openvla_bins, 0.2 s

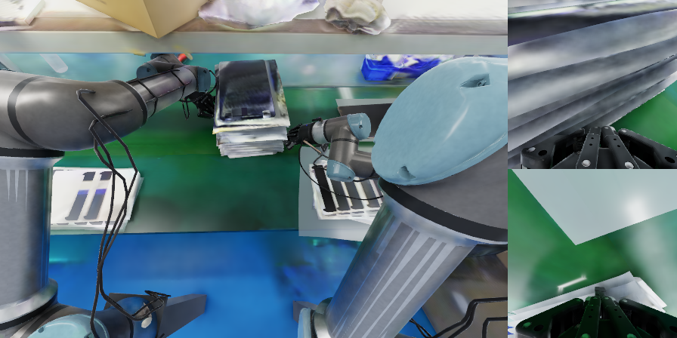R 109 -122 795, -62 -1 78, -54 73 -42, 0. L -141 -212 844, 63 64 44, -49 76 -43, 0. Camera 654, 1 -50 -87

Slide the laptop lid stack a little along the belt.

125 131 125 128 128 128 0 127 127 127 128 129 129 0
